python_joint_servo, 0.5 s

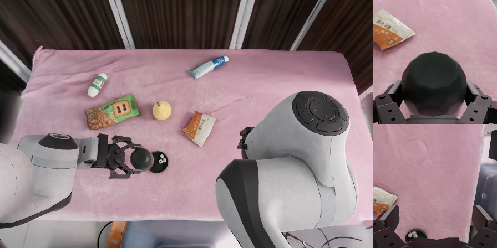R joints 6 -32 4 -155 8 124 49, 357 -177 262, 2 8 -100, -100 0 -2, 85. L joints -17 16 23 -143 -76 117 112, 425 127 87, 3 -81 -58, -100 -2 -3, 68. Camera 232 -37 851, 38 0 -93, -3 -100 -1
right.servo_j([0.098, -0.565, 0.062, -2.702, 0.133, 2.163, 0.860])
right.gripper.move(0.085)
left.servo_j([-0.297, 0.279, 0.394, -2.494, -1.324, 2.034, 1.962])
left.gripper.move(0.068)

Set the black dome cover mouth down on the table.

right.servo_j([0.233, -0.250, 0.122, -2.633, 0.347, 2.423, 0.881])
left.servo_j([-0.070, 0.373, 0.529, -2.426, -1.059, 1.842, 2.062])
left.gripper.move(0.055)
